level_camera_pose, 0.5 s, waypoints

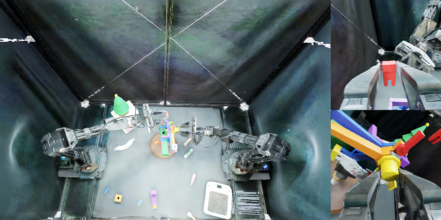R 92 1028 374, -98 16 9, -4 -69 72, 25. L 22 916 413, 97 2 24, 24 10 -97, 21. Camera 1256, 2 90 44, 100 -2 0
R523757343402516509496431572025 L506729353597502524524510403021

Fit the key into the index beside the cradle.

R523757343402516510496431572000 L507737342600501509509499400000
